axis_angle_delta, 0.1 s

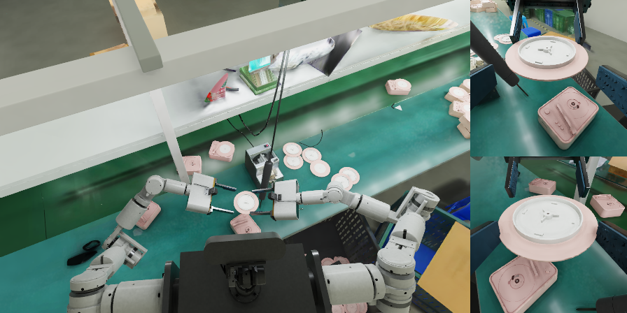R 368 -81 199, 17 90 -41, 98 -18 1, 88. L 385 14 198, -16 -93 -34, -99 17 0, 94. Camera -103 21 1254, 56 -3 -83, -7 -100 -1

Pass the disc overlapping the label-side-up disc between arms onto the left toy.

right gripper: 8.2
left position: -0.1 -0.3 -0.1; rotation: 0.38 -0.92 -0.05 0.3
